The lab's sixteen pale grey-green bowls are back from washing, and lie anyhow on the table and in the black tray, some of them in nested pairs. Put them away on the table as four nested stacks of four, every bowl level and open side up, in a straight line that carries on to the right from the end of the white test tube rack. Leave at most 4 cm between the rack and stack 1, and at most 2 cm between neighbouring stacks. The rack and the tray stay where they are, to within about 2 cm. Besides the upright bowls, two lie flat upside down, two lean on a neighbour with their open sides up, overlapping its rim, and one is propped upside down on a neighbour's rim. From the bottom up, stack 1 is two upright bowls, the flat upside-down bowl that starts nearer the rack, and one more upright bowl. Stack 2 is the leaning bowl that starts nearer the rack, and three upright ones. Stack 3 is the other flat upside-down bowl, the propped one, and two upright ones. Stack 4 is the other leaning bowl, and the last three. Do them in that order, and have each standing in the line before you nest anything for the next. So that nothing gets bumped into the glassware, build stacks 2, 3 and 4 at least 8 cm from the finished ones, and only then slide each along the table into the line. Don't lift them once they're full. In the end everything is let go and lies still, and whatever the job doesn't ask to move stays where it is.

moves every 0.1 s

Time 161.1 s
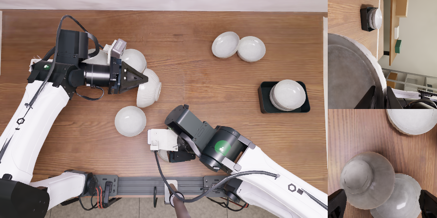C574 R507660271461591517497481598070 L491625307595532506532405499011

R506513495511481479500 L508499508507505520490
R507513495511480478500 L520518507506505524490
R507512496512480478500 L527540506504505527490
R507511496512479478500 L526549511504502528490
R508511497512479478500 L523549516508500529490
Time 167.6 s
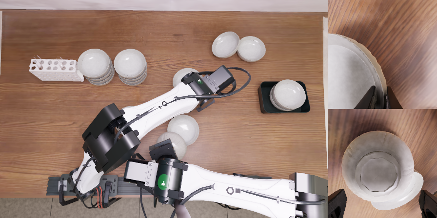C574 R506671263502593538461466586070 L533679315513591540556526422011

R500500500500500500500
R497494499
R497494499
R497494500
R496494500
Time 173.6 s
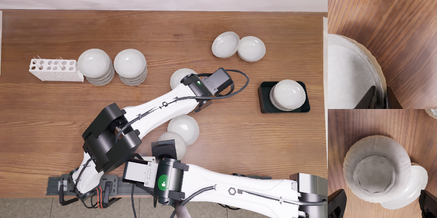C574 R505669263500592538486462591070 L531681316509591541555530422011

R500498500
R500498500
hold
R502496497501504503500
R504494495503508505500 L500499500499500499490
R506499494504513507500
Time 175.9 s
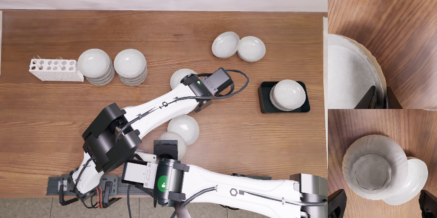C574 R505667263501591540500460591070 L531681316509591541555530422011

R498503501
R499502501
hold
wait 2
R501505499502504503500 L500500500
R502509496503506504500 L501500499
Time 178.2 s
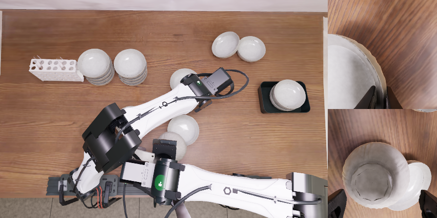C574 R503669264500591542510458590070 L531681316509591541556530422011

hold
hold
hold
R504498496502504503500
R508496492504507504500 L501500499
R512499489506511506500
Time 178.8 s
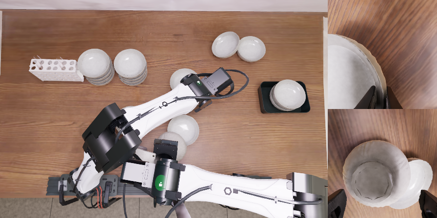C574 R504669264501591542515458590070 L531681316509591541556530422011

R514501487508512507500
R511502485508509507500
R500500500500500500500 L500500500
R500500500
R494495499
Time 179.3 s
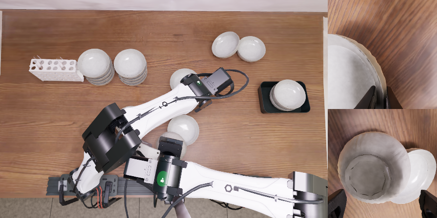C574 R507671264504591541521459589070 L531681316509591541556530423011

R492494497502498502500
R495494502
R496496502
R497497502
R497497502
R497497502
R499493495505503504500
R501491490507506505500
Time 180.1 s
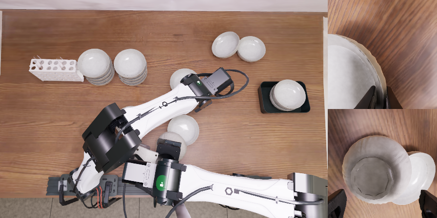C574 R505670264503591542520458589070 L531681316509591541556530423011

R502492489507506505500 L501500500
R500500500500500500500 L500500500
R500500500500500500500
R496502501499497500500
R497502502
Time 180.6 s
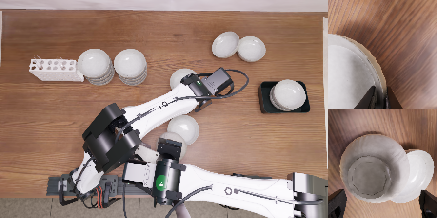C574 R506670264504590543522457588070 L531681316509591541556530423011

R497502502
R498502501
R498502501
R498502501
R498502501
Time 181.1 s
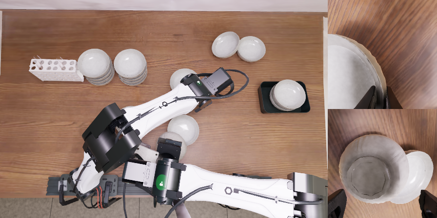C574 R506670265504590543521457588070 L531681316509591541556530423011

R498502500
R499502499
R499502499
hold
hold
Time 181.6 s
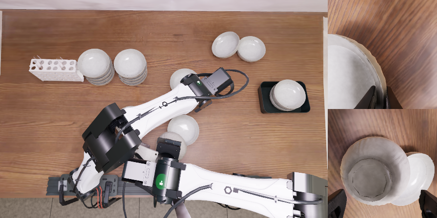C574 R505670264503591542521458588070 L531681316509591541556530423011

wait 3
R502503496503502502500
R503506492505504503500
R504507492506505504500
R505507492507506504500
R504507489507504504500
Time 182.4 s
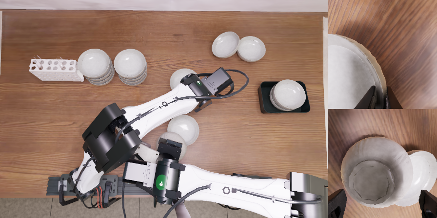C574 R505672264503590543527457586070 L531681316509591541556530423011

R500500500500500500500
R500500500
R497495500
R497495500
R497495501
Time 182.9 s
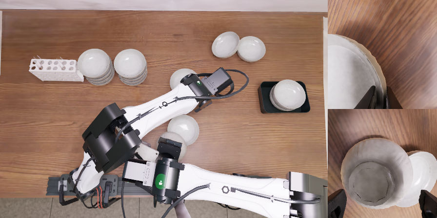C574 R505671265503590543528458586070 L531681316509591541556530423011

R499497500
R500498500
R500498500
R500498500
R500498500
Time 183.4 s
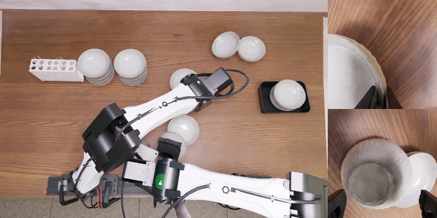C574 R505671265503590543527458586070 L531681316509591541556530423011

hold
hold
hold
hold
hold
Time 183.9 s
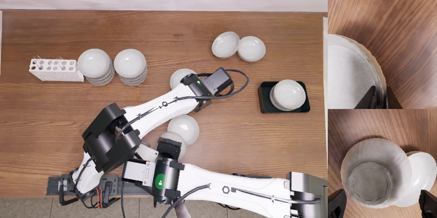C574 R505671265503590543527458586070 L531681316509591541556530423011

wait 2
R501501496503501502500
R502503492505502503500
R503503492506503503500
R505505491507503503500
R506508487507502503500
R507510483507500503500
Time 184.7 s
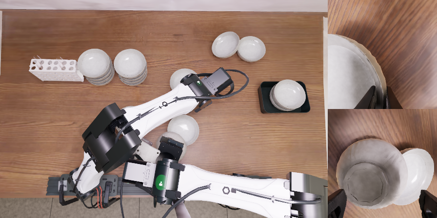C574 R506671266504588547535455582070 L531681316509591541556530423011

R500500500500500500500
R500500500500500500500
hold
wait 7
R501503495502500501500
R502505491503499501500
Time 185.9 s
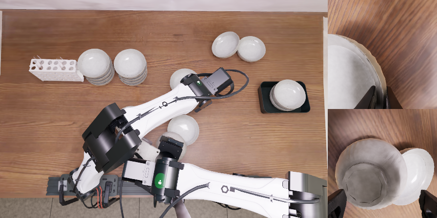C574 R506671266505589546535455582070 L531681316509591541556530423011

R502506490504499501500
R503506490505499502500
R502507487505498502500
R502508484505496502500
R503510481505495501500
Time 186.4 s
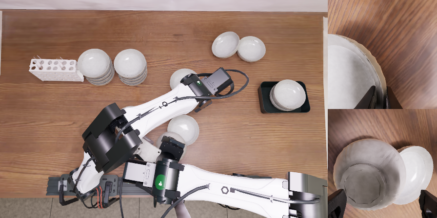C574 R506671266505587548540454579070 L531681316509591541556530423011

R504512477505493501500
R500500500500500500500
R500500500
R500500499
R499500498
R499500498
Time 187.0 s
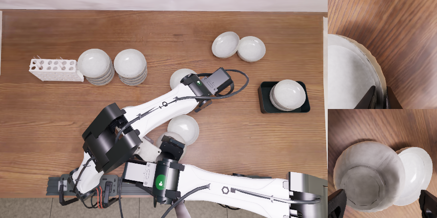C574 R506671267504587549542454578070 L531681316509591541556530423011

R498500498
R498500499
R498500499
R498500499
R498503493502501502500
R498506488504503503500
R499507487505503503500
R500509484506502502500
R500511481507500501500
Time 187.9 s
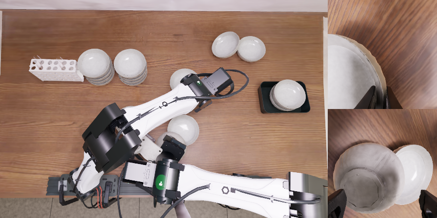C574 R506670267505586550550454574070 L531681316509591541556530423011

R500513477507499501500
R501515474507497500500
R500500500500500500500
R500500500500500500500
R500501499
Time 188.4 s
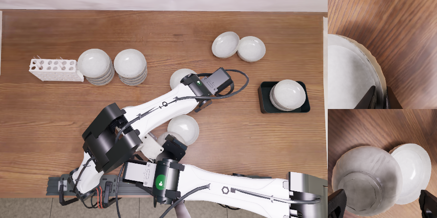C574 R506670268505585552558455568070 L531681316509591541556530423011

hold
R500501500
hold
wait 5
R500505493501499500500
R501508487503498499500
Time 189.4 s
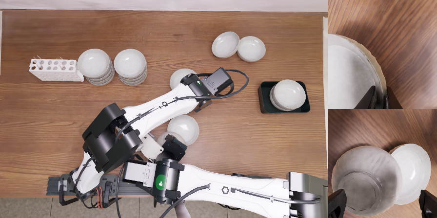C574 R506670268505585552557454568070 L531681316509591541556530423011

R501509485503498499500
R503511482504497498500
R503513479504495497500
R503514476505493496500
R504516473505491494500
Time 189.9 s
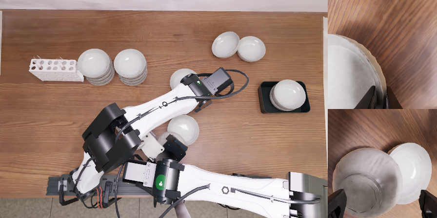C574 R506670269505584553563456564070 L531681316509591541556530423011

R500500500500500500500
R500500500500500500500
R499500499
R500500500
hold
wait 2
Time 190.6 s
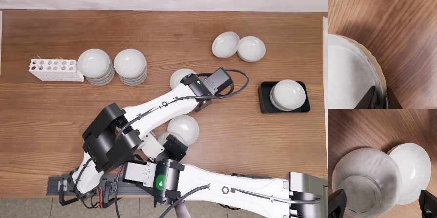C574 R506670269505584554562455564070 L531681316509591541556530423011

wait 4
R500504493501498499500
R500508487502496498500
R501509485502495497500
R501511481503494496500
R502513478504493496500
R502515476504491495500
R503516473504489493500
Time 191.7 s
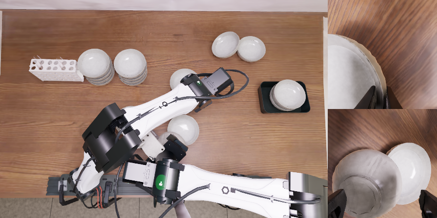C574 R506669269505584554565456562070 L531681316509591541556530423011

R503518470504488492500
R500500500500500500500
hold
R501502499
R501502499
R500501500
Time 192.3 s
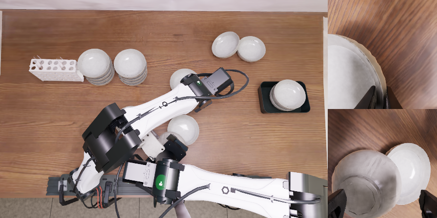C574 R506669269505584554565456562070 L531681316509591541556530423011

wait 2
R501501500
R502501500
R502501500
R502501500
R502501500
R503506492502502499500
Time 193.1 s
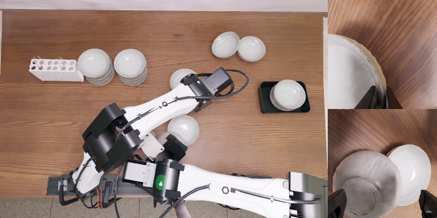C574 R505669269505584554565456562070 L531681316509591541556530423011

R503510485503503498500
R503511483504503498500
R503514479505502497500
R504516476506499494500
R504518472507496492500
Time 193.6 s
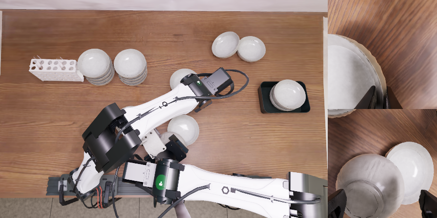C574 R505669270505583556575460552070 L531681316509591541556530423011

R500500500500500500500
R500500500500500500500
R499500499
R499500499
R499500500
R499500501
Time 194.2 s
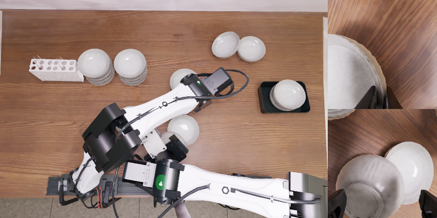C574 R505669270505583556576461552070 L531681316509591541556530423011

hold
hold
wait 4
R500503495501499499500
R500506490502499497500
R500510484503498495500
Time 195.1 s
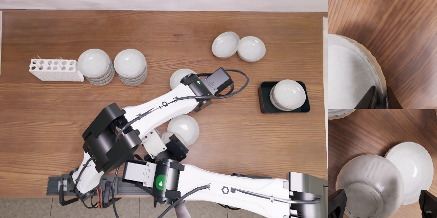C574 R505669270505583556576460552070 L531681316509591541556530423011

R500513480504497494500
R501515476505495492500
R501515476504493491500
R501517472505490489500
R500500500500500500500
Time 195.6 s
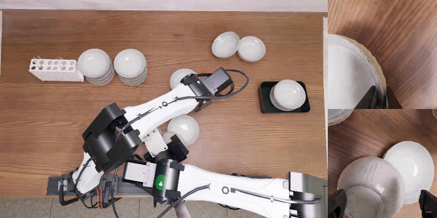C574 R506669270505582557581463546070 L531681316509591541556530423011

hold
R500501499
hold
hold
hold
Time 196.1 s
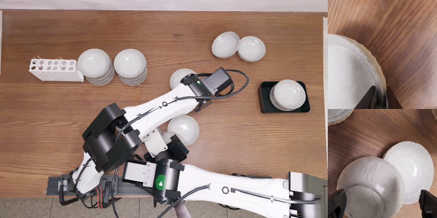C574 R506669270505582557580463547070 L531681316509591541556530423011

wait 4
R499504494501499498500
R499508488501497496500 L501500500
R499511482502495494500
R500514477503493492500
R500517474504491490500
R501517473504490489500
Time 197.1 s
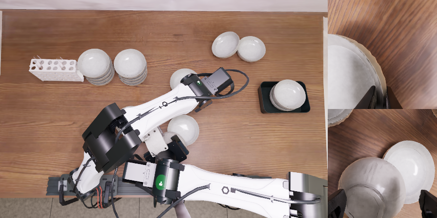C574 R506669270505582557582464544070 L531681316509591541556530423011

R500500500500500500500 L500500500
R500500500
R500502499
R500501500
hold
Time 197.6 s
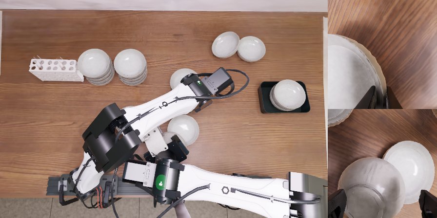C574 R506669270505582557582464545070 L531680316509591541556530423011

R500500501
R500500502
R500499503
R500499503
R500499503
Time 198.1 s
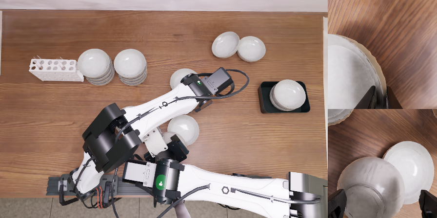C574 R506669270505582557581463546070 L531680316509591541556530423011

R500499503
R500499503
R500499503
R499499502
R499503496501500499500
R498507490501498496500
R499510484502496494500
R499513479503494492500
R499516476504492490500
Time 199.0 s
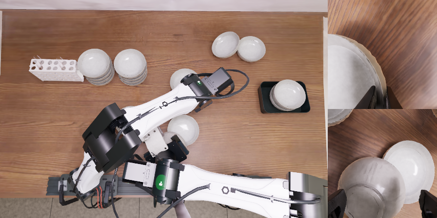C574 R506669270505582557582464544070 L531681316509591541556530422011

R499516475504491489500
R499516472504489488500
R500500500500500500500
hold
R500502499
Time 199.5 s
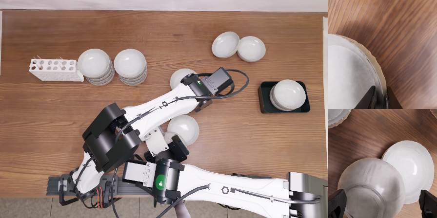C574 R506668270506582557583464542070 L531681316509591541556530422011

R500502498
R500502498
R500502498
R500502498
R500502498
R500502499
R499505493501498497500
R499509487501495495500
R499513481502493492500
R499516476503491490500
R500518472503489488500
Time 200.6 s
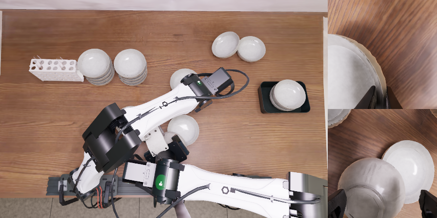C574 R506668270506582557584465542070 L531681316509591541556530422011

R500500500500500500500
hold
R500501499
R500501500
hold
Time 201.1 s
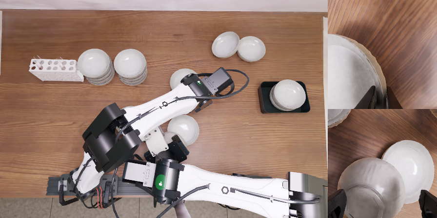C574 R506669270506582557583464542070 L531681316509591541556530422011

R500500501
R500500502
R500499502
R500499502
R500499502
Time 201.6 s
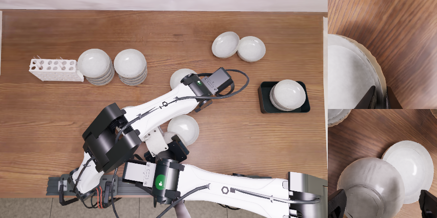C574 R506669270506582557582464544070 L531681316509591541556530422011

R500499502
R500499502
R500499502
R500499502
R500503496501499499500
R499506490501497496500
R499510484502495494500
R499513479503492492500
R500500500500500500500
R500500500500500500500
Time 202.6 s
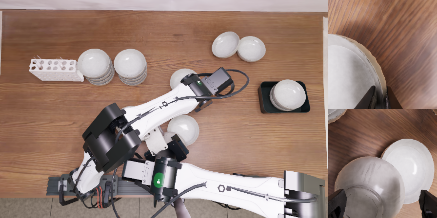C574 R506670271508582556582462543070 L531681316509591541556530422011

R497496500
R497496498501497500500
R498495501
R499495502
R499495502
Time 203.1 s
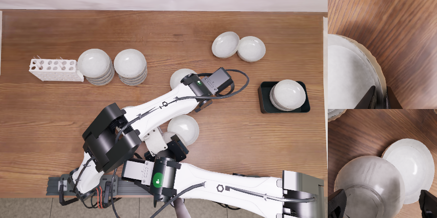C574 R506670270508582556581461545070 L531681316509591541556530422011

R499495502
R499495502
R499495501
R498493492502498500500
R498492483503496498500
R499492474504493496500
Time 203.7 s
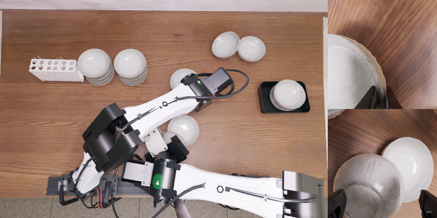C574 R507670270510582556580460544070 L531681316509591541556530422011

R497492469505492495500
R492492463505489495500
R500500500500500500500
R500500500500500500500
R499500499
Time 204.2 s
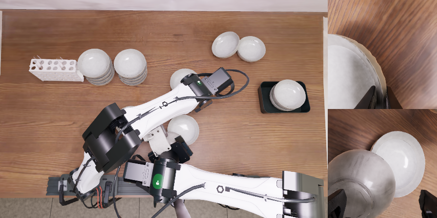C574 R510669270514581557581457541070 L531681316509591541556530422011

R500500503
R500500503
R500500503
hold
hold
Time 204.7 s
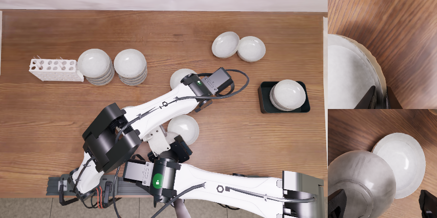C574 R510669270513581557580457542070 L531681316509591541556530422011

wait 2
R499499491501497499500
R496497481501494497500
R494497473502492496500 L500500499
R492497467503490495500
R487497462504487495500
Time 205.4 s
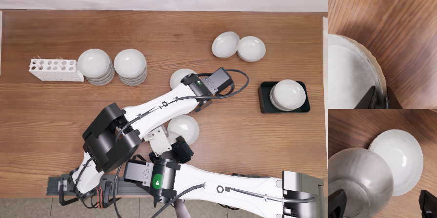C574 R511669270515581557581457540070 L531681316509591541556530422011

R500500500500500500500 L500500500
R500500500500500500500
R499500501
hold
hold
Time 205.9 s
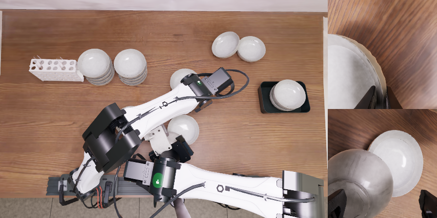C574 R511669270515581557581457540070 L531681316509591541556530422011

hold
hold
hold
hold
hold
hold
